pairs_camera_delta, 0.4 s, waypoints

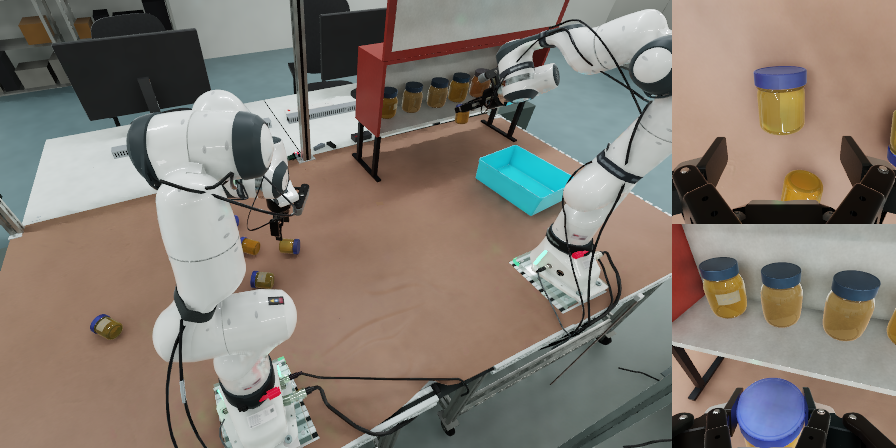R 499 -461 1393, -55 0 84, 75 -43 50, 56. L -182 24 1203, 1 73 68, -16 68 -72, 88. Camera 950, 1 -73 -69

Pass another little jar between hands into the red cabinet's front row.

R: position x=+131 y=-66 z=+67 rotation rx=+3.7 ry=+11.4 rz=+10.7 grip=-41 | L: position x=+2 y=+4 z=+11 rotation rx=+0.2 ry=-0.3 rz=+0.2 grip=-1
